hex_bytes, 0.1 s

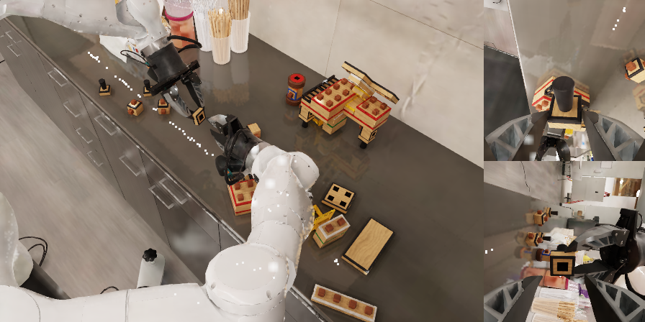R -74 657 636, -65 17 74, -16 -98 8, 40. L -112 657 682, 47 76 -45, 62 8 78, 31. Camera 807, 0 78 63, 100 0 0

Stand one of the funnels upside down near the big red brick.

7F680686780080080079A800800800800800800FE7
